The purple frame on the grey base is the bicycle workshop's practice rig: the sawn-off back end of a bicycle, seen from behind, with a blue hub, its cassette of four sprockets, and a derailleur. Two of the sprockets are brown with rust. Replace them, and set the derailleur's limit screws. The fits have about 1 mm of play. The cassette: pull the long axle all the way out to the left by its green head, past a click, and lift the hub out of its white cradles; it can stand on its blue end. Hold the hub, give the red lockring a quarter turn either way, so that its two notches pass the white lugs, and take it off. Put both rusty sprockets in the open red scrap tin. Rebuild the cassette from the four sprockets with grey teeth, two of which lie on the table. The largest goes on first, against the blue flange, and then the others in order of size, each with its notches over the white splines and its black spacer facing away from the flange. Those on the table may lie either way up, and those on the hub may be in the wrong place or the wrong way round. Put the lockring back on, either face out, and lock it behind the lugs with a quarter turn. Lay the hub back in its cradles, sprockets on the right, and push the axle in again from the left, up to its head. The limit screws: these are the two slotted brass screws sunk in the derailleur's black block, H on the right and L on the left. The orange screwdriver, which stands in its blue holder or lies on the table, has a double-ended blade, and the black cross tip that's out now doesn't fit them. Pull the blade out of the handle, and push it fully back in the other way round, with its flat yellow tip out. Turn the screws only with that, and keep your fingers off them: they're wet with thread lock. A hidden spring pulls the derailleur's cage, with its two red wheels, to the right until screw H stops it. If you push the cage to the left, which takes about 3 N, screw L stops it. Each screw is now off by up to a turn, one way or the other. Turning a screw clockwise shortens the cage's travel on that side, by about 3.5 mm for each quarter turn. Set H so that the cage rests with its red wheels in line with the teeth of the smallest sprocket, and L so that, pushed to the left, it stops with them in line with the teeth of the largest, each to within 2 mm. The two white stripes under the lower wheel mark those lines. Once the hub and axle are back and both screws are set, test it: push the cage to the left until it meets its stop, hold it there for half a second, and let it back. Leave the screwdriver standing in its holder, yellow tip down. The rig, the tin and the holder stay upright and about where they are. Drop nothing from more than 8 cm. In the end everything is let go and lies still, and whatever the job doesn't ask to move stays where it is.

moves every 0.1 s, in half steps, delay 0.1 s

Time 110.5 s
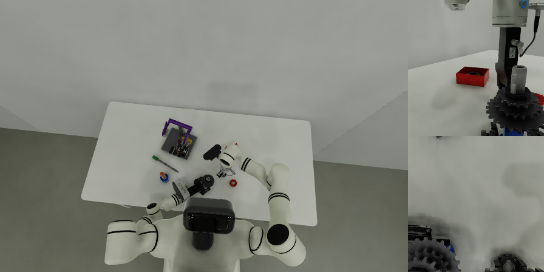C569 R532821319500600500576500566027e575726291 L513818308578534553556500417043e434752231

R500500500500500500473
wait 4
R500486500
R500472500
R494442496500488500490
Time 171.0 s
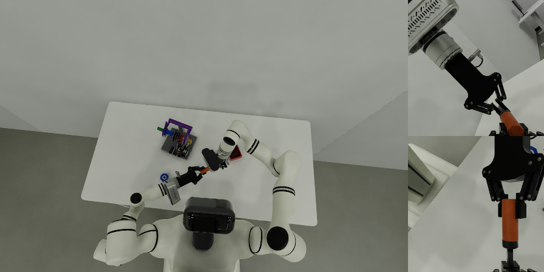C569 R522780320488599492450501587007e576706300 L506775313586517549525569432020e423747224

R488496495
R488496495
R486496493
R488496495
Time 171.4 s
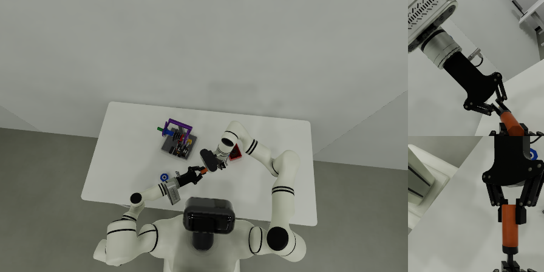C569 R520779319488599493450501587007e574706300 L506775313586517548525569432020e423747224

R486498495
R484496493
R486496495
R492498496
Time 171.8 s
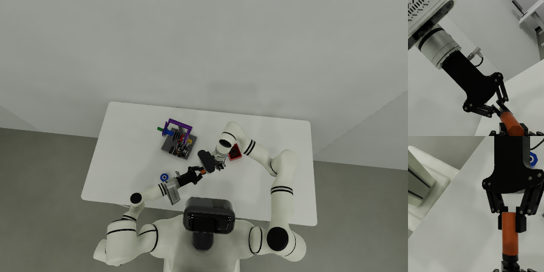C569 R518779318489599493450501587007e573706300 L506774313586517549525569432020e423747224

R494498498
R494498498
R492498498
R492498498
R494498498
R494498498
R494498498
R494500498
R496500498
R496500500
R498500500
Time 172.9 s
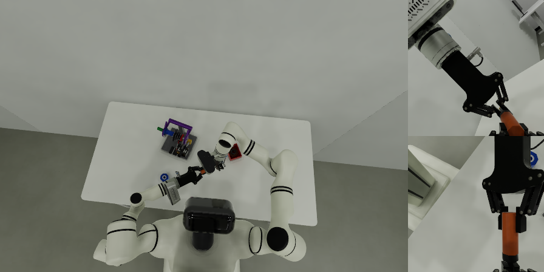C569 R518779318489599493450501587007e573706300 L506775313586517548525569432020e423747224

R498500502
R500498502
R500498502500500500520
R500498502500500500520
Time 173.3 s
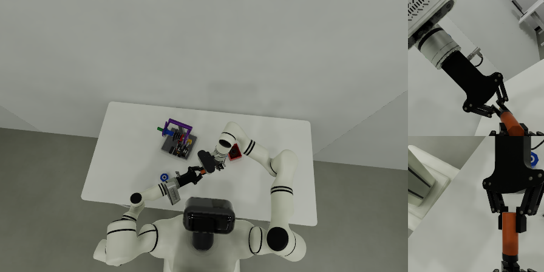C569 R518779318488599492449501586009e573706300 L506775313586518548525569432020e423747224

R500500502500500500515
R504500504
R504500504
R504500504
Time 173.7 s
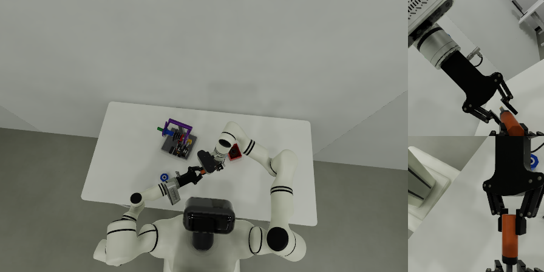C569 R518779318488599492449501586025e573705300 L506775313586517548525569432020e423747224

R504500504
R510500507
R519500511
R535498520
R546498525
R552498529
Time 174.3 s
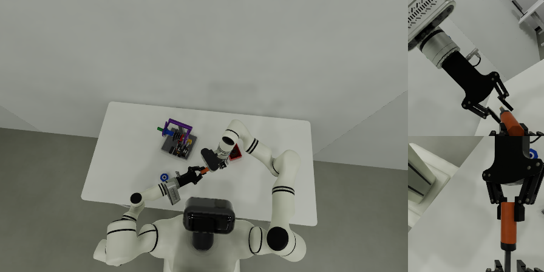C569 R524778322488599492449500586025e576705300 L506775313586517548525569432020e423747224

R552498529
R541498522
R527498514
R512498505
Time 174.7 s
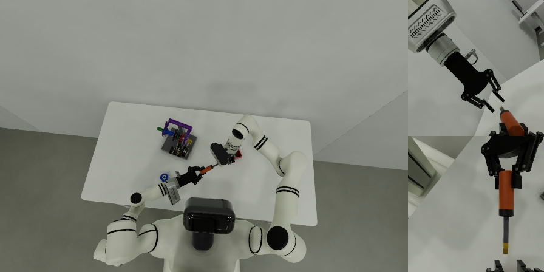C569 R532778326488599492449501586025e580704299 L506775313586517548525569432020e423747224

R504498502
hold
hold
L485504491496494498490
L471508482492490496490
